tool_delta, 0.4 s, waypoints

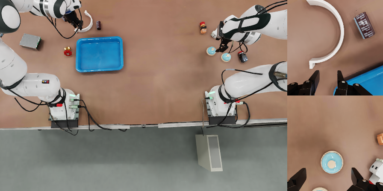R 500 1014 586, -17 98 3, 13 -1 99, 87. L -467 1015 734, 0 100 0, 93 0 -38, 38. Camera 1104, 0 97 23, 100 0 0

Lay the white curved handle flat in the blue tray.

R500500500 L585530511500501499499
